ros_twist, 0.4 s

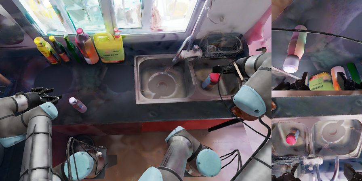R 373 -360 412, 46 2 -89, 1 100 3, 87. L 361 470 228, 54 -39 -75, 60 80 2, 63. Camera 38 22 987, 40 1 -92, -2 -100 -2

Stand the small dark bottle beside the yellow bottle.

right_twist: {linear: {x: 0.000, y: 0.000, z: 0.000}, angular: {x: 0.00, y: 0.00, z: 0.00}}
right_gripper: {position: 0.087}
left_twist: {linear: {x: -0.055, y: -0.038, z: 0.006}, angular: {x: 0.00, y: 0.03, z: -0.12}}
left_gripper: {position: 0.064}
